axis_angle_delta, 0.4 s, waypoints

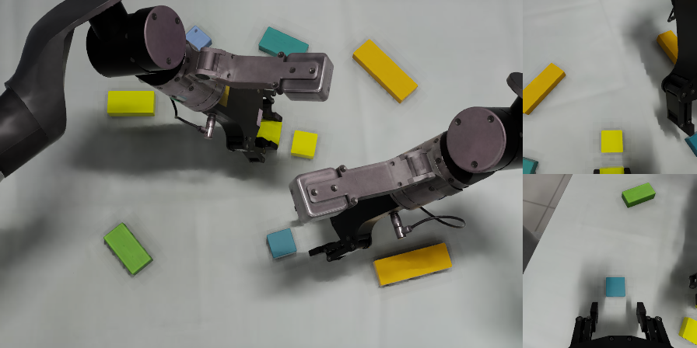R 285 -49 62, -18 61 -77, 96 29 0, 48. L 409 7 40, -8 -50 -86, -99 16 0, 29. Camera 149 2 865, 24 2 -97, 0 -100 -2

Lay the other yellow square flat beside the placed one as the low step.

right position: 0.1 0.0 0.1; rotation: 0.64 -0.76 -0.09 0.2; gripper: 4.8
left position: 0.0 -0.1 -0.3; rotation: 0.87 -0.36 0.33 0.2; gripper: 0.0
